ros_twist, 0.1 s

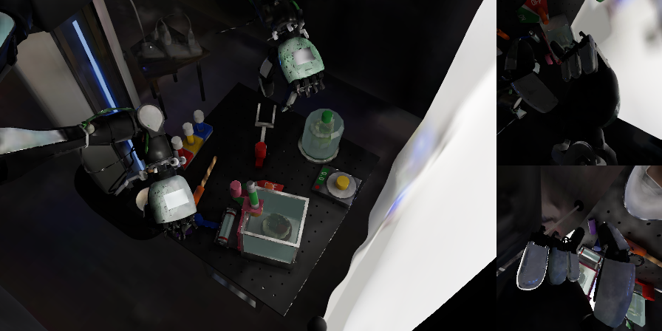R 383 -218 54, 13 21 -97, -85 53 0, 26, tips 41 100 68, 44 47 73, 24 75 5, 38 75 -8, 53 71 -22. L 442 127 176, -22 -60 -77, 94 -34 0, 35, tips 21 -104 76, 22 -42 77, 16 -73 12, 32 -74 0, 49 -73 -10. Camera 724 -396 902, -28 41 -87, 82 57 0

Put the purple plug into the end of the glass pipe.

right_twist: {linear: {x: 0.019, y: -0.002, z: -0.016}, angular: {x: 0.03, y: 0.00, z: -0.19}}
right_gripper: {position: 0.032}
right_thumb: {thumb_x: 0.000, thumb_y: 0.000, thumb_z: 0.000}
right_index: {index_x: 0.000, index_y: 0.000, index_z: 0.000}
right_middle: {middle_x: 0.000, middle_y: 0.000, middle_z: 0.000}
right_ring: {ring_x: 0.000, ring_y: 0.000, ring_z: 0.000}
right_little: {little_x: 0.000, little_y: 0.000, little_z: 0.000}
left_twist: {linear: {x: 0.000, y: 0.000, z: 0.000}, angular: {x: 0.00, y: 0.00, z: 0.00}}
left_gripper: {position: 0.041}
left_thumb: {thumb_x: 0.000, thumb_y: 0.000, thumb_z: 0.000}
left_index: {index_x: 0.000, index_y: 0.000, index_z: 0.000}
left_middle: {middle_x: 0.000, middle_y: 0.000, middle_z: 0.000}
left_ring: {ring_x: 0.000, ring_y: 0.000, ring_z: 0.000}
left_little: {little_x: 0.000, little_y: 0.000, little_z: 0.000}
